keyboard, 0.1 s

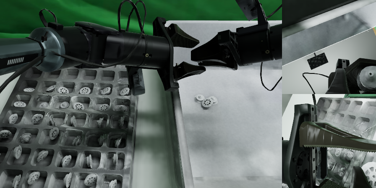R 122 328 390, -80 51 31, 60 70 39, 26. L 110 329 391, 89 35 29, -15 -39 91, 53. Camera 509, 1 75 66, 100 -1 0

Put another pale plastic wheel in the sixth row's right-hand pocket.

R> x3 L> f1 x40
